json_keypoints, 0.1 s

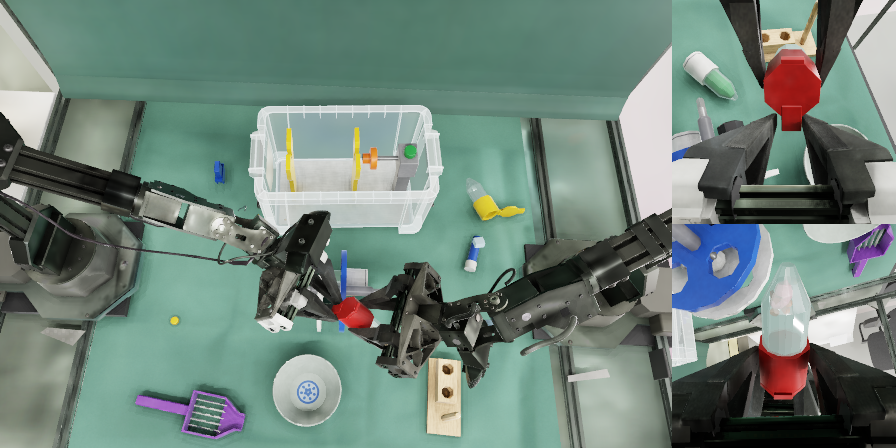R -114 -49 207, 11 74 -66, -95 27 15, 37. L -100 -9 204, -35 -73 -58, -94 29 20, 17. Camera -281 -12 924, 40 1 -92, 5 -100 1
{"right": {"points": [-126.6, -137.8, 286.3, -87.0, -56.8, 202.3, -140.8, -41.5, 210.8]}, "left": {"points": [-57.8, 78.7, 274.0, -117.4, -3.9, 207.8, -82.3, -14.6, 200.2]}}

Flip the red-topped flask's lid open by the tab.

{"right": {"points": [-126.8, -137.8, 286.4, -104.4, -51.9, 205.1, -123.8, -46.4, 208.1]}, "left": {"points": [-57.8, 79.8, 273.3, -113.8, -3.9, 206.5, -86.0, -12.4, 200.3]}}
